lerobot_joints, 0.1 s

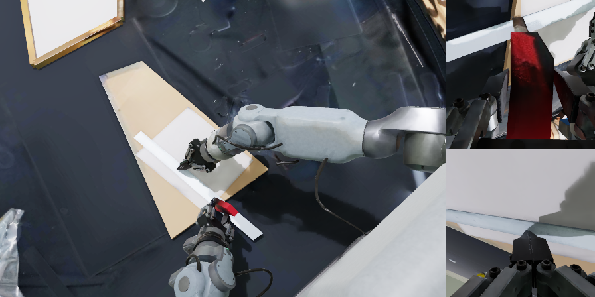R joints -44 82 -14 54 147 1 30, 481 72 22, 34 55 -76, -92 5 -38, 0. L joints 85 -66 -10 -99 -138 -3 -33, 315 66 98, 44 -51 -74, 89 14 44, 43. Camera 143 200 1126, 26 -22 -94, -64 -77 0
{"right_j1.pos": -43.6, "right_j2.pos": 81.7, "right_j3.pos": -13.8, "right_j4.pos": 53.9, "right_j5.pos": 146.6, "right_j6.pos": 1.4, "right_j7.pos": 30.0, "right_grip.pos": 0, "left_j1.pos": 84.8, "left_j2.pos": -65.6, "left_j3.pos": -9.7, "left_j4.pos": -99.1, "left_j5.pos": -137.6, "left_j6.pos": -2.6, "left_j7.pos": -32.6, "left_grip.pos": 42}

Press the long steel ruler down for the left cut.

{"right_j1.pos": -43.9, "right_j2.pos": 80.6, "right_j3.pos": -14.3, "right_j4.pos": 56.4, "right_j5.pos": 145.8, "right_j6.pos": 2.9, "right_j7.pos": 31.6, "right_grip.pos": 13, "left_j1.pos": 86.5, "left_j2.pos": -65.5, "left_j3.pos": -10.2, "left_j4.pos": -101.0, "left_j5.pos": -136.9, "left_j6.pos": -3.0, "left_j7.pos": -33.0, "left_grip.pos": 22}
